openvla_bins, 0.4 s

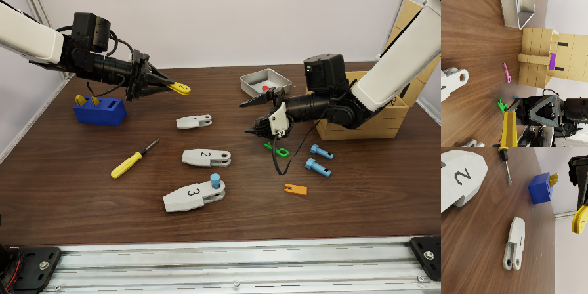R 63 -69 644, -91 11 40, -25 -92 -31, 54. L -125 -150 661, 90 13 41, 36 -74 -56, 10. Camera 454, -3 -75 -66

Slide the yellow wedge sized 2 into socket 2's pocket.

122 133 135 150 110 133 156 141 133 127 129 140 107 0
